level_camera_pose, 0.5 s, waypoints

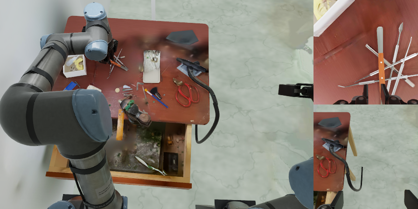R 388 586 282, 1 87 49, 100 1 -4, 88. L -219 949 607, 0 100 0, 54 0 84, 22. Camera 1012, 0 93 37, 100 0 0
R597647320501587549600501496088 L445737402500600500554500584022

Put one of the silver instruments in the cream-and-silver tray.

L437745411499600500549500587021
